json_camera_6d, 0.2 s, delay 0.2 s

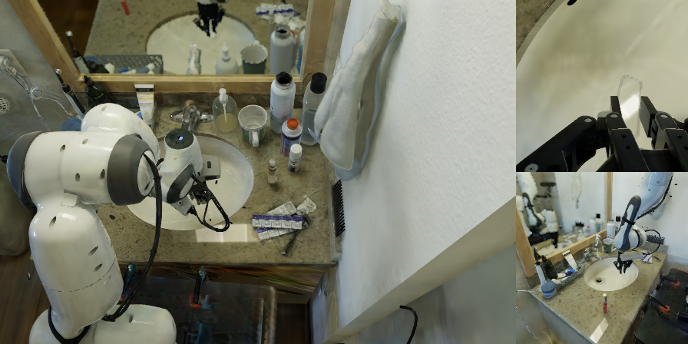R -192 83 1305, -1 48 87, -78 -55 30, 23. Camera 1186, -1 -46 -89
{"arm": {"position": [-0.192, 0.083, 1.305], "rotation": [-0.624, 0.682, -0.382, -0.781, -0.549, 0.297], "gripper": 0.023}}

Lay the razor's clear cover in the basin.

{"arm": {"position": [-0.212, 0.068, 1.373], "rotation": [-0.649, 0.678, -0.346, -0.761, -0.574, 0.302], "gripper": 0.000}}
